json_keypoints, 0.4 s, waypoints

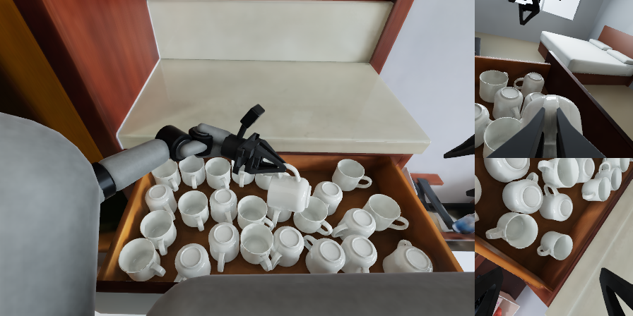R 356 -392 276, 29 57 -77, 55 56 62, 88. L 403 -46 247, -46 -89 -6, -86 42 30, 9. Base. Camera 64 57 624, 70 -2 -72, -1 -100 1
{"right": {"points": [321.5, -460.5, 368.2, 326.3, -422.4, 242.4, 385.7, -362.1, 309.2]}, "left": {"points": [457.9, 59.9, 254.0, 390.4, -40.3, 251.2, 415.2, -52.6, 242.7]}, "base": [0.0, 0.0, 0.000]}

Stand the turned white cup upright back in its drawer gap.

{"right": {"points": [322.4, -457.6, 366.0, 326.2, -418.3, 240.5, 385.4, -358.0, 307.5]}, "left": {"points": [464.8, 25.1, 276.0, 392.2, -60.5, 232.4, 408.9, -71.3, 230.4]}, "base": [0.0, -0.1, 0.000]}
